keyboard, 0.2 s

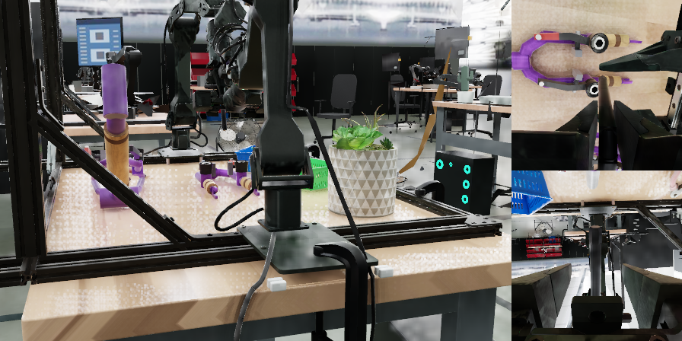R -77 89 1315, -36 36 86, -93 -5 -36, 50. L -81 52 1337, 8 93 -37, 35 -37 -86, 10. Camera 269, 0 17 98, 100 0 0

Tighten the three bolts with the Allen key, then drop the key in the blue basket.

R> f1 z18 L> x10
